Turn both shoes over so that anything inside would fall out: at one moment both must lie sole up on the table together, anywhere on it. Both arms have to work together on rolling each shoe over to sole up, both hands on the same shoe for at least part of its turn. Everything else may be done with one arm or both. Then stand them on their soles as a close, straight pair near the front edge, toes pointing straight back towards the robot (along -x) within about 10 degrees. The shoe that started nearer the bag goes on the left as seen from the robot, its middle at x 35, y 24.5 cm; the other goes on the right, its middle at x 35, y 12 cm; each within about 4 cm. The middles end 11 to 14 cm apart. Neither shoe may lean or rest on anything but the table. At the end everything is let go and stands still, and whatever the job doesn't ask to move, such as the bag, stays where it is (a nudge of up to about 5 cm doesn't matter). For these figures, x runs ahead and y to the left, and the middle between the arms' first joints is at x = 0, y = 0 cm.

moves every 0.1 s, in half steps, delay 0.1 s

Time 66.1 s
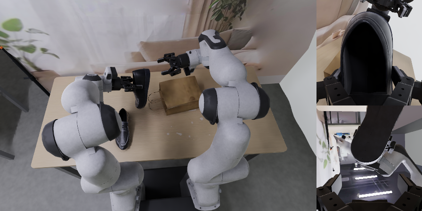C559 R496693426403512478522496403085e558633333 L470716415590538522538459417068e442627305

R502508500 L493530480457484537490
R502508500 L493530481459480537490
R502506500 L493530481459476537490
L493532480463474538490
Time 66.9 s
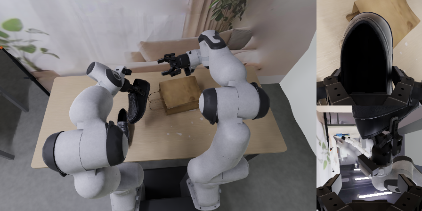C559 R496694426403512477522496403085e558633334 L467730406549586512584456467068e448625293

L490540477475464542490
L488550477477464543490
L488556475479464543490
L490578473485464541490
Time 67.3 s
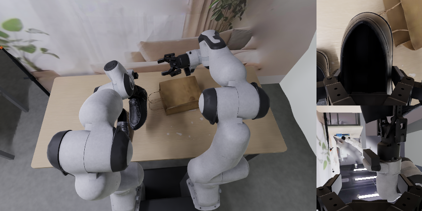C559 R496694426403512477522496403085e558633334 L466739401523597505597477495068e451625293

L490596469489466541490
L494610468494480526490
L498610474499494512490
L497594484
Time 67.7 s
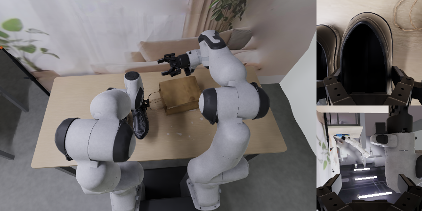C559 R496694426403512477522496403085e558633334 L465762393501600499599500515068e452626303

L497582482
L503560488
L503550490
L498534496
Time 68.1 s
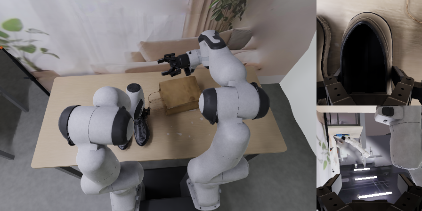C559 R496694426403512477522496403085e558633334 L465777389500600499599500515068e450629313

L500522498
L502506502502500500517
L502498502502502500517
L502476502502502500517
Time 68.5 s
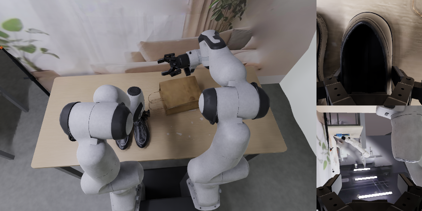C559 R496694426403512477522496403085e558633334 L465779389500600500599500515071e449629315

L500454502500502500511
L500406498
L500374496
L488358503
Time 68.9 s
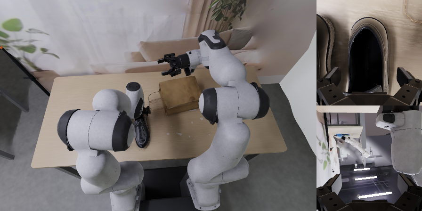C559 R496694426403512477522496403085e558633334 L465766389500600500599500515085e452627305

L476364506
L457378519
L446384524
L456414521
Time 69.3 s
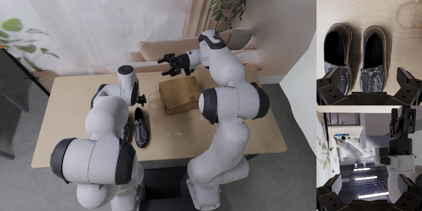C559 R496694426403512477522496403085e558633334 L458738392500600500599500515085e455625284

L471444514
L490484505
L494496502
L498502500
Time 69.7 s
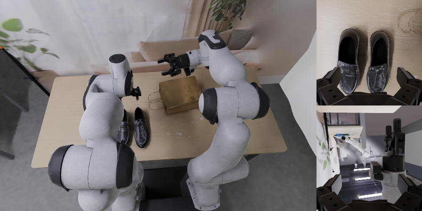C559 R496694426403512477522496403085e558633334 L454728394500600500599500515085e455625281

L498502500
hold
hold
hold
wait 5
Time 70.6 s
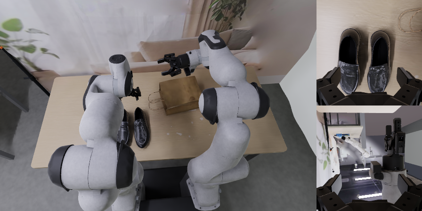C559 R496694426403512477522496403085e558633334 L453728394500600500599500515085e455625281

hold
hold
hold
hold
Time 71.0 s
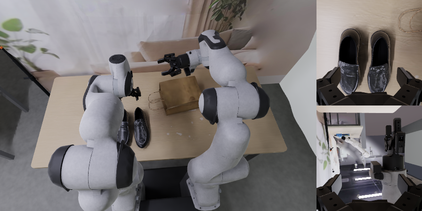C559 R496694426403512477522496403085e558633334 L453728394500600500599500514085e455625281

done
